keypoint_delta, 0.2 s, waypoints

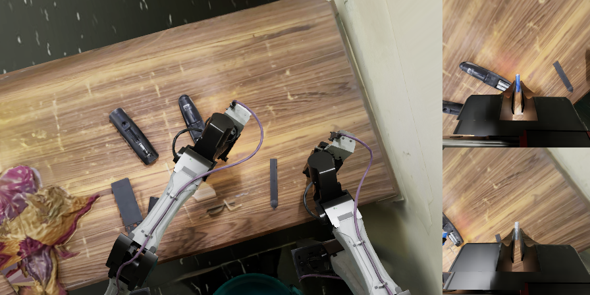R 256 1341 159, 11 67 74, 94 18 -30, 9. L 16 1346 200, 39 79 47, 81 -4 -59, 9. Camera 1438, 0 99 13, 100 0 0

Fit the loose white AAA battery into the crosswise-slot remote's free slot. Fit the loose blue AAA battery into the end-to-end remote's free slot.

R503494499513501496495498501 L412467491433509531441509502
